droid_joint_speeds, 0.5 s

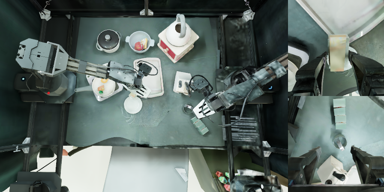R joints 32 -19 36 0 70 92, -142 -258 155, -2 2 -100, -51 86 3, 63. L joints -5 20 8 0 61 -65, -45 50 66, 0 -2 -100, -52 -85 1, 39. Camera -230 1 946, 18 1 -98, 1 -100 -1

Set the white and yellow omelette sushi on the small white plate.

[0.27, 0.25, 0.06, -0.01, -0.31, 0.17, 0.00, -0.21, 0.00, 0.01, 0.01, -0.01, 0.10, 0.46]
